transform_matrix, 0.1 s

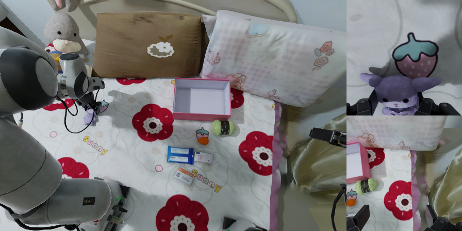R 345 -359 412, 44 -1 -90, -1 -100 1, 90. L 368 556 20, -24 6 -97, -4 -100 -5, 61. Camera 104 23 867, 39 10 -92, 26 -97 0
right matrix: 0.896 -0.012 0.444 0.345 -0.007 -1.000 -0.013 -0.359 0.444 0.008 -0.896 0.412; gripper: 0.090
left matrix: 0.969 -0.044 -0.242 0.368 -0.029 -0.998 0.062 0.556 -0.244 -0.054 -0.968 0.020; gripper: 0.061

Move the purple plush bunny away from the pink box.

left matrix: 0.971 -0.041 -0.237 0.369 -0.028 -0.998 0.061 0.556 -0.239 -0.052 -0.970 0.022; gripper: 0.021
